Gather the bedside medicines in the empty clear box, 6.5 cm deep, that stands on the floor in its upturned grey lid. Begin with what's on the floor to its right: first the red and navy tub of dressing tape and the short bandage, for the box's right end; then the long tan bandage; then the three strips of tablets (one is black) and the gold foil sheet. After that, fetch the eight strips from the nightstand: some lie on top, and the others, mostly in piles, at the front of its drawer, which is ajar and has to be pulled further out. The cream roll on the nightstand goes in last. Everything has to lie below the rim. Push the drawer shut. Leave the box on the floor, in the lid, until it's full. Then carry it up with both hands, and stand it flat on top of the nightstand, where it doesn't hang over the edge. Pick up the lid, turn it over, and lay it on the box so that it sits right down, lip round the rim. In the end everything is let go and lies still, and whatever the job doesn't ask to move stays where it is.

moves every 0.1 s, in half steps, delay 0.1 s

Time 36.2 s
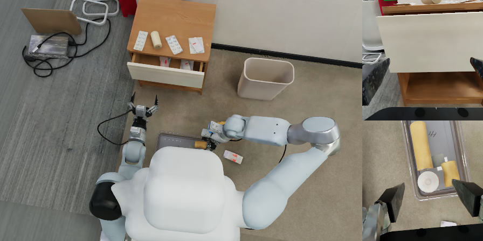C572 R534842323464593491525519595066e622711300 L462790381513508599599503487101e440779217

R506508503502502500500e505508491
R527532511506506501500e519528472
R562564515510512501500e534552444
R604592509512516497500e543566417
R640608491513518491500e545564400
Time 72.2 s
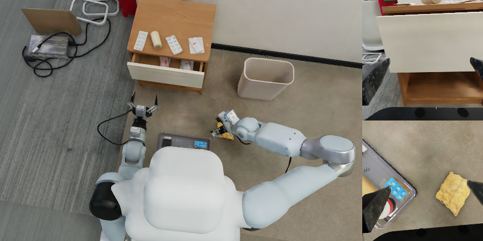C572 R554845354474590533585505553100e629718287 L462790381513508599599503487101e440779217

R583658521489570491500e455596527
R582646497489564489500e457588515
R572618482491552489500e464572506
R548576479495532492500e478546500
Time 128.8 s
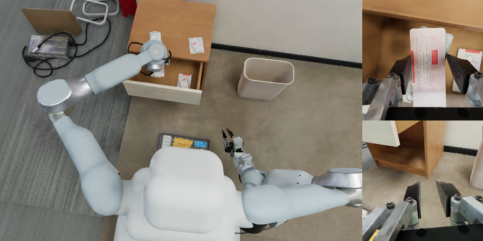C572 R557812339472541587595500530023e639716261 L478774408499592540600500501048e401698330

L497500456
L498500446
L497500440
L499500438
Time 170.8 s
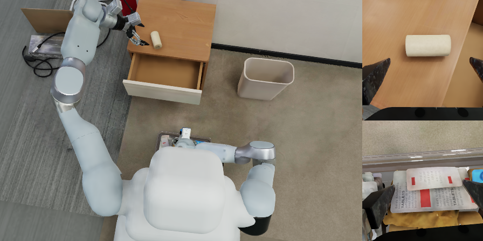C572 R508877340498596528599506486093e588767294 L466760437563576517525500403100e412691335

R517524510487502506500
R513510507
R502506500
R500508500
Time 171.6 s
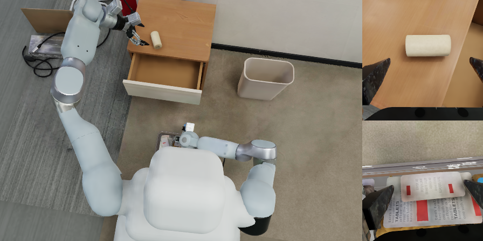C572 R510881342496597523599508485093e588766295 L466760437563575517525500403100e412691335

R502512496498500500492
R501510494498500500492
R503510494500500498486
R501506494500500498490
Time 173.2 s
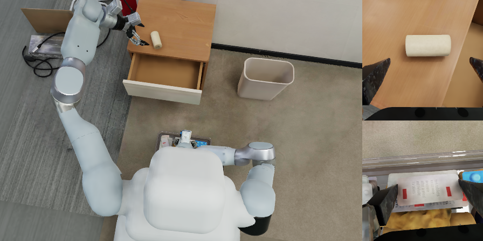C572 R511874340506592539599500485081e587767294 L466760437563575517525500403100e412691335

R500500500
R500500500
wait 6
R510494499502500500490
R518486498506500499490
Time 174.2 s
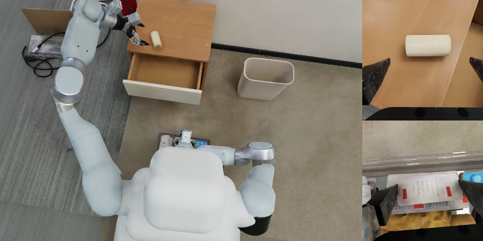C572 R512874340506592540599500484081e588767293 L466760437563575517525500403100e412691335

R532488496510500499490
R537492492510498499490
R545500489510498497490
R545500489512498499490
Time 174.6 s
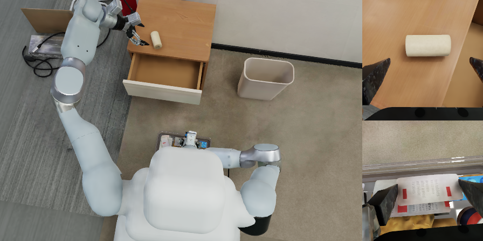C572 R520873340508588547599500484081e594766291 L466760437563575517525500403100e412691335

R547500487512498499490
R551502484512500499490
R533506488506500499490
R523512489
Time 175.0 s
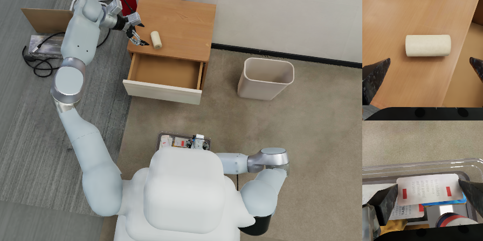C572 R529873338509584553599500484081e600764287 L466760437563575517525500403100e412691335

R508508497500498500514
R506506497500500498507
R500502498500500500505
hold
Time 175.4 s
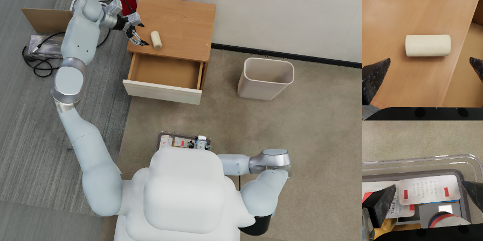C572 R531874338509584553599500484088e602763286 L466761437563575517525500403100e412691335

R503454492504496500500
R504408483506494501500
R519388492519486504484
R533390504527478505484
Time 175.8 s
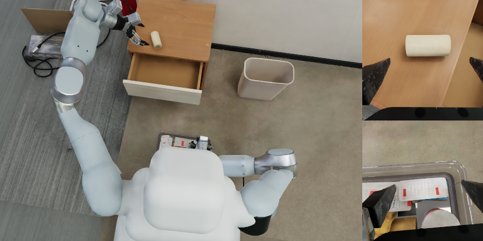C572 R533860338505580560599501489084e609757284 L466761437563575517525500403100e412691335

R548400499528476503475
R544396501530476503484
R546398499528476503478
R546398501528476503485
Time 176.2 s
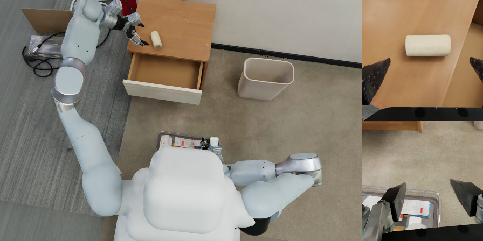C572 R543840338492565575600503507057e625743275 L466761437563575517525500403100e412691335

R549398503528476503477
R548400501528476503484
R553398504530478503478
R553400504530478501485
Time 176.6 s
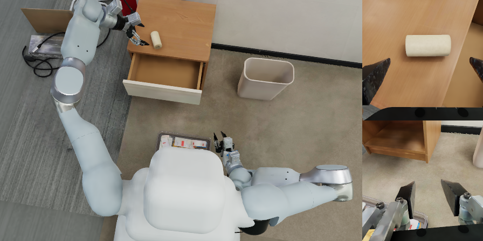C572 R552819339477547585597502526032e636726262 L466761437563575517525500403100e412691335

R534440502516488500490
R514480502
R496496500
R498498500
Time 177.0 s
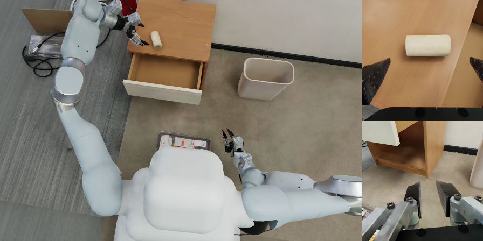C572 R557812339472541587595500531022e640718254 L466761437563575517525500403100e412691335

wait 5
L510510503
L519520506
L531536507
L535542508
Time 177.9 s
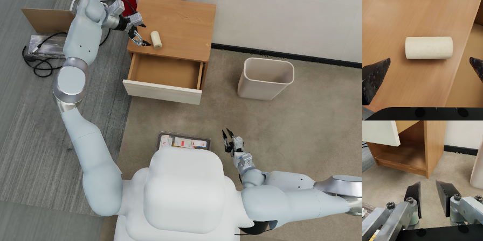C572 R557811339472541587595500531022e640718254 L469764438563576517525500403100e414693336

L537546508500500500492
L537546508500500498492
L523530504500500498476
L508514501500500500480
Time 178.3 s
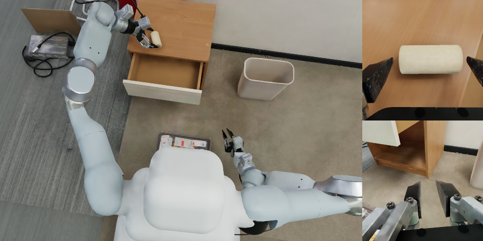C572 R557811339472541587595500531022e640718254 L476772439564575516525500403089e418697338

L500500502500500500471
L500500502500500500481
L500478496500500500484
L499456490500500500484
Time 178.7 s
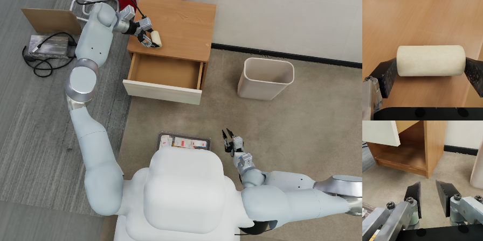C572 R557811339472541587595500531022e640718254 L476771439564575516525500403076e417696338

L495436472502500500484
L493434456
L498460464
L506484483
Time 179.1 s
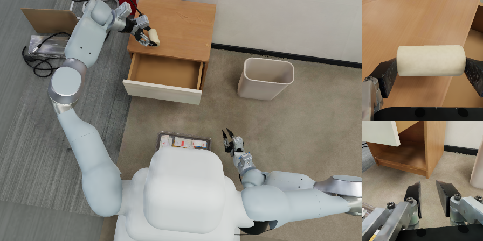C572 R557812339472541587595500531022e640718254 L475760434564575518526501403076e410689334

L503502494
hold
hold
hold
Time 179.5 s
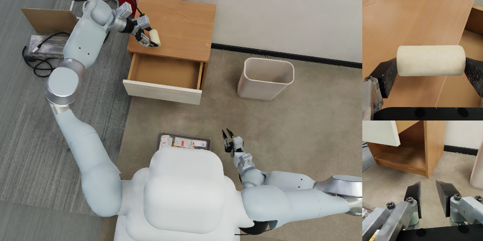C572 R557812339472541587595500531022e640718254 L476760433564575517525500403076e409688333

hold
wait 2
L500500486
L503502470500498500490
L506504447498496500490
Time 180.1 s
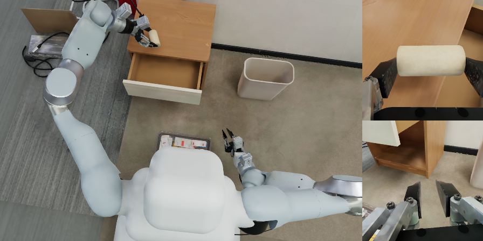C572 R557812339472541587595500531022e640718254 L475760431563575518527501404076e405687330

L511504432
L516504424500500498490
L515504422500498498490
L515504418498498498490
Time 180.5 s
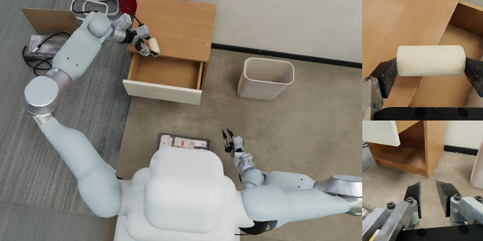C572 R557812339472541587595500531022e640718254 L475762418562575521531501405076e394685322

L517502420500498500490e446510452
L515504422e450514451
L519502421500500498490
L517502422498498498490
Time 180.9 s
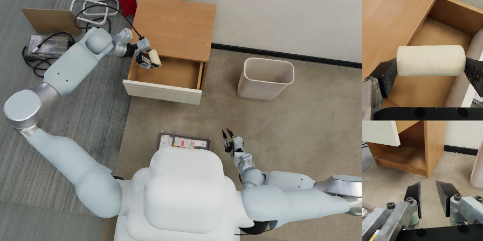C572 R557812339472541587595500531022e640718254 L476763404561576522533501406076e383687312

L516498424500496498490
L516500424
L515502422500498498490
L514502424
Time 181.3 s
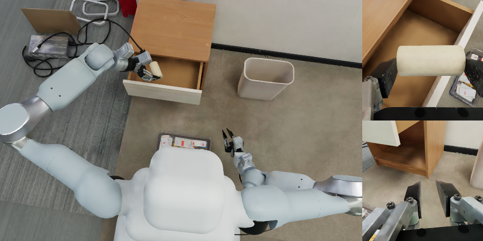C572 R557812339472541587595500531022e640718254 L478764390561575525537501407076e376689302

L514500422500498498490
L514500424500496500490
L514502422
L518508426500498498490
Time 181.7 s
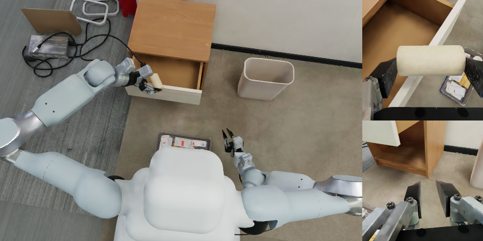C572 R557812339472541587595500531022e640718254 L479765376560576526540501408076e371692293

L516514430500496498490
L519534436498490500490e489506471
L522550443498484500490e494504485
L523560457500482500490
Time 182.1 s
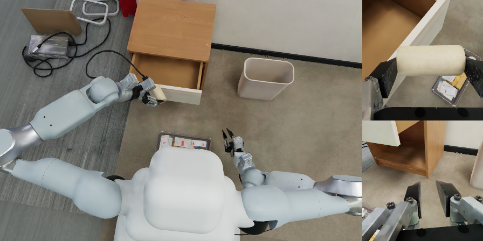C572 R557812339472541587595500531022e640718254 L482770365557575532548501412076e368694288

L524566465498482498490
L525572467496482498490
L527572469496482500490
L527572469496482500490
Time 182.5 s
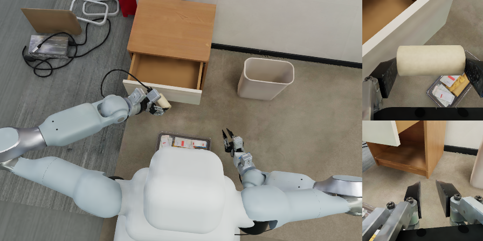C572 R557812339472541587595500531022e640718254 L485782362552575541561501421076e370696292

L525572469498484500490
L523572471498482500490
L525574469496482498490
L527572469496482498490
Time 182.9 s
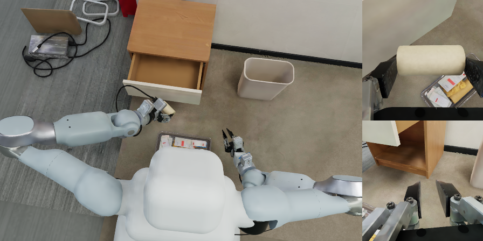C572 R557812339472541587595500531022e640718254 L490795358546574549572501430076e375700303

L523574471496482500490
L523574471496482500490
L521574475498482500490
L521572475498482500490e547574543
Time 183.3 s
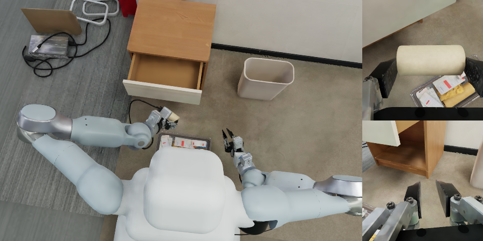C572 R557812339472541587595500531022e640718254 L493809354539575554581501441076e385709315

L522572477498480500490e548582535
L524572479498480498490
L526572479498480498490
L522572479498480500490
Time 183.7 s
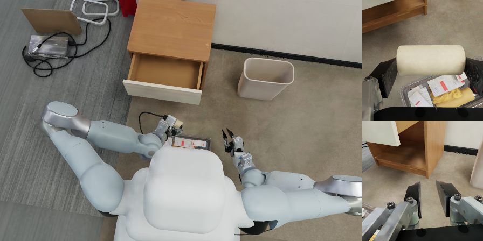C572 R557812339472541587595500531022e640718254 L497822351531575559588501453076e395723322

L522572479498480500490
L522570481498480498490e552584498
L522570481498480498490e551586490
L520572480498478500490
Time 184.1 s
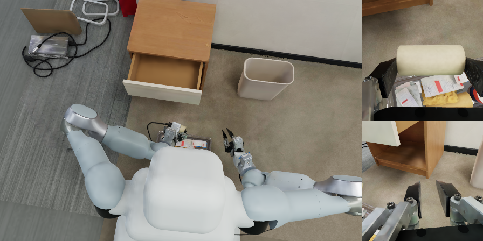C572 R557812339472541587595500531022e640718254 L501835347522575562594500466076e407738323

L522570479500478500490
L522570481500480500490
L518572482498480500490
L513574489500484500490e538566466
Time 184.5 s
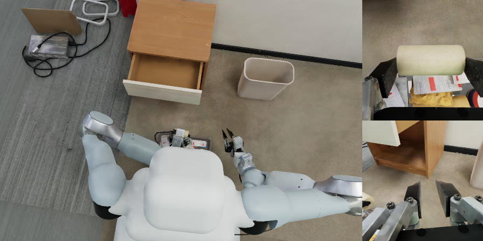C572 R557812339472541587595500531022e640718254 L505848344513575565598500480076e417752321

L511574491500488500490e530560462
L501578492498492500490
L504574498
L496574500
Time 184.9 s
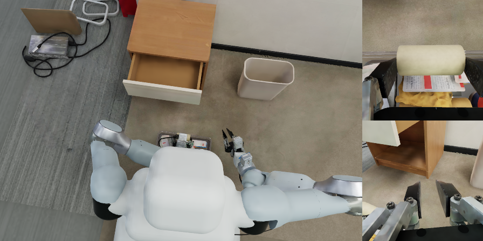C572 R557812339472541587595500531022e640718254 L507862343510575565599500485076e423761315

L498576498
L498560496e511532469
L498542496e505526473
L500522496500500500514
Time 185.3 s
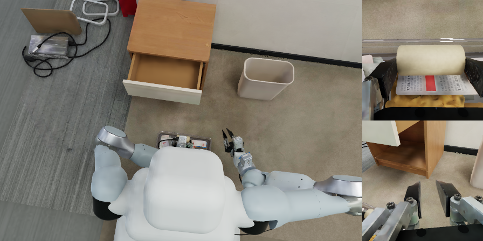C572 R557812339472541587595500531022e640718254 L506873343510575565599500485076e425766311

L502510498500500500507
L504502498500500500505
L504502496
L500466484
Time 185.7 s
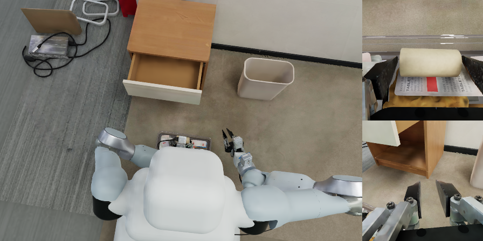C572 R557812339472541587595500531022e640718254 L506874343509575566599501485083e425766311

L501430470
L506406477
L509402491e460478504
L506438499e469490495
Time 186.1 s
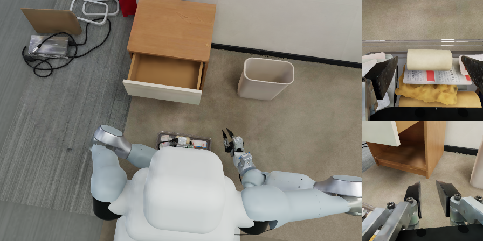C572 R557812339472541587595500531022e640718254 L505859340509575566599502485083e421764312

L506478497
L499500494
hold
hold
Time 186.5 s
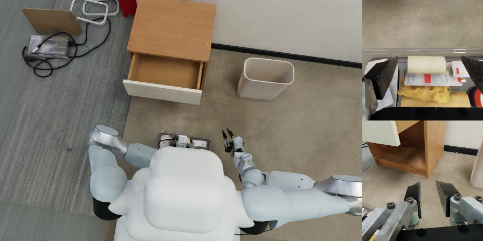C572 R557812339472541587595500531022e640718255 L506856340510575566599501485083e418762312

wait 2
R489496507 L488502497
R479494514 L476504499
R466486524 L462506498498500500486
R461484528 L453508495498500498486
R453480531 L445508498500500498480e447488478
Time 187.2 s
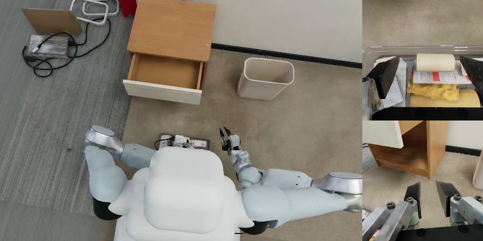C572 R551810343472542587595500531022e639721259 L499857339510576565599500485072e412761310

R453480533 L445506498500500500488e449488473
R453480533 L445508494498500500484
R453480533 L449506496500500500489
R453480531 L445508498500500500483
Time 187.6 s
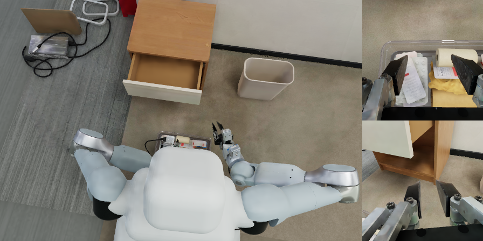C572 R542807349472542586595500531022e636725266 L487858340509575565599501485053e403757306

R453478531 L445510494498500500488
R453478533 L443508496498500500484
R453478533 L445506496500500500489e455480471
R453480533 L445506498500500500484e456480469
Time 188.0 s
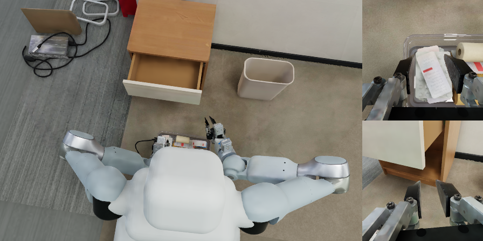C572 R533804355472542586595500531022e632729274 L476860339509576565599501485035e395753303

R453480533 L445510496498500500489
R455480533 L468504500500500500493
R458480535 L490500499
R458482535 L504500498
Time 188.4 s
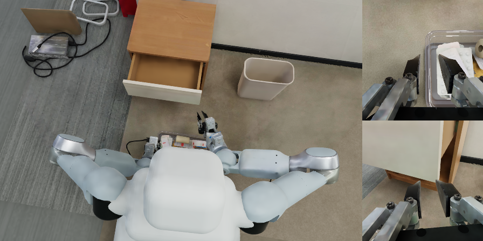C572 R523801360472542586595501531022e627733282 L469861339509576564599501485025e390750299

R458482535
R458482535
R456480535
R460482539
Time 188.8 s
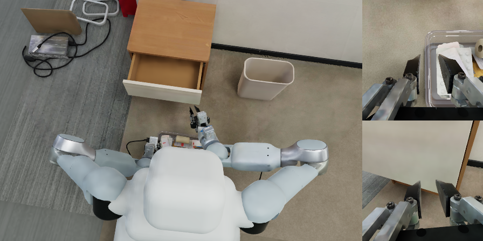C572 R514797366472542586595500531022e621736290 L469861339509576564599501485025e390750299

R464482542
R485490542
R501494542
R511500541
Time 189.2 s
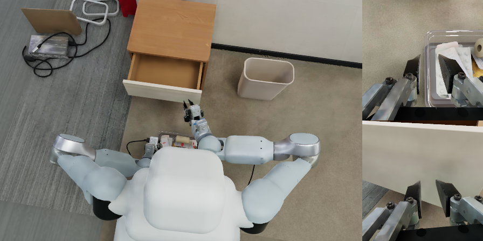C572 R510796373471542586595501531022e617737295 L469861339509576564599501485025e390750299

R509498541
R512496551
R515494563
R518494568
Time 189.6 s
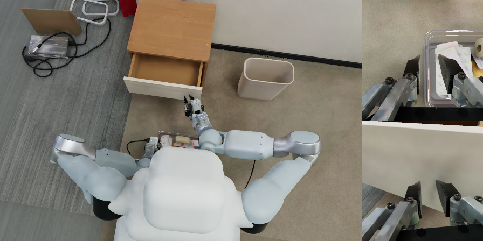C572 R510796381471542586595501532022e617736297 L469861339509576564599501485025e390750299

R518494568
R517494566
R517494566
R517494566
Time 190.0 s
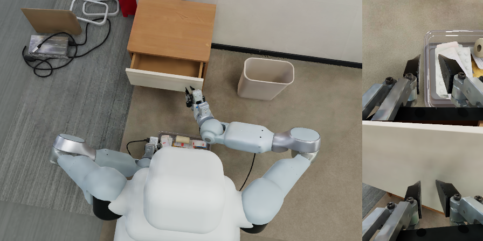C572 R512796392471542586595501532022e615734299 L470861339509576564599501485025e390750299

R518494568
R517494566
R517494566
R517494563
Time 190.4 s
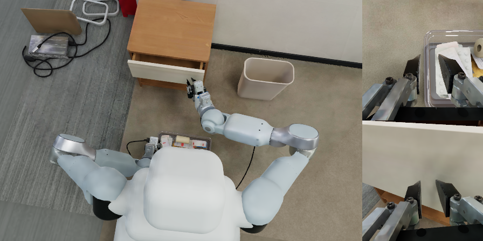C572 R514796403471542586595501532022e613733302 L470861339509576564599501485025e390750299

R516494555
R515494545
R511494529
R511494527
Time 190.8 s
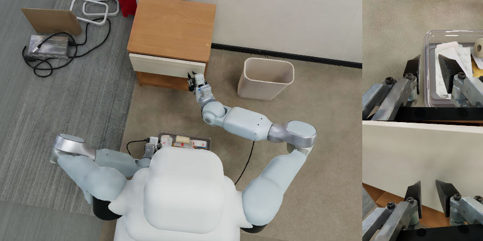C572 R515796411471542586595501531022e612733304 L470861339509576564599501485025e390750299

R509496525
R511494525
R511494523
R509494523
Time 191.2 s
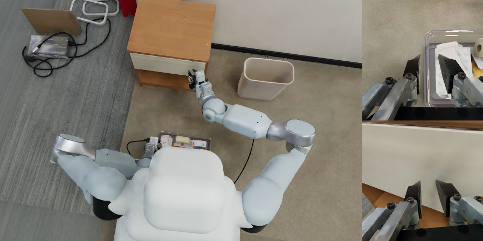C572 R516796414471542586595501532022e611733305 L470861338509576564599501485025e390750299

R511494525
R511494523
R508494517
R507494511
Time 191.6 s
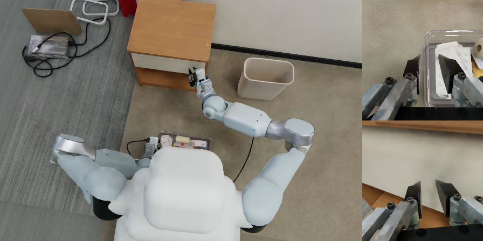C572 R516796417471542586595500531022e610732306 L469861339509576564599501485025e390750299

R507496507
R507494507
R507494507
R505496506
R504498504
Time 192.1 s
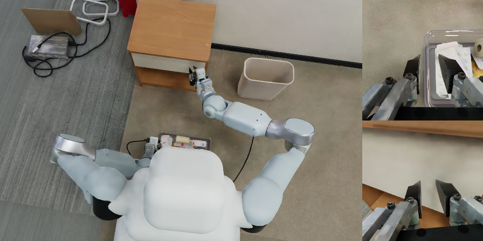C572 R517796417472541586595500531022e610732306 L469861339509576564599501485024e390750299

hold
hold
R502498504
R503500506
R501500508
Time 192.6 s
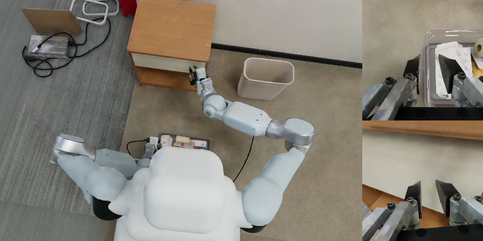C572 R517795418472541587595500531022e610732306 L469861339509576564599501485024e390750299

R499500506
R499500506
R498500504
R499500508
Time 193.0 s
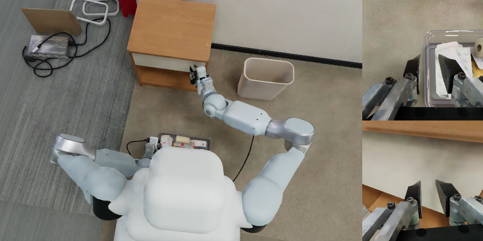C572 R517796419472541587595500531021e610732306 L469861339509576564599501485024e390750299

R500500500
R500500500
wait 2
R498496484
R495494472
